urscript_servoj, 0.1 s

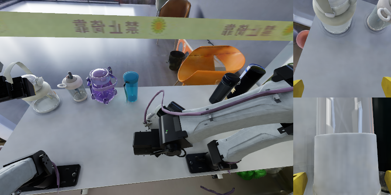R joints 84 84 46 -60 30 52, 101 -128 58, 48 -17 -86, 46 -78 41, 94. L joints 20 52 68 -76 0 0, 185 378 236, 46 17 -87, 35 -94 0, 93. Camera -95 -5 542, 64 -10 -76, -10 -99 5
servoj([1.4734, 1.4616, 0.8024, -1.0498, 0.5249, 0.8997]) # right
rq_move(1) # right
servoj([0.3533, 0.9158, 1.1846, -1.3282, 0.0003, -0.0022]) # left
rq_move(3) # left

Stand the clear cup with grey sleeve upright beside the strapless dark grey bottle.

servoj([1.4238, 1.4739, 0.7316, -0.9395, 0.5591, 0.8263]) # right
rq_move(2) # left
